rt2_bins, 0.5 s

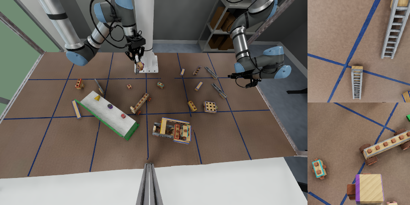R 296 -60 306, 20 11 -97, 50 -87 1, 31. L 313 778 164, -60 -19 -78, 36 -93 -5, 46. Camera 857 1 809, -41 7 -91, 6 100 5

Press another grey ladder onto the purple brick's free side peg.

0 128 128 128 128 128 128 255 128 134 127 125 127 128 120
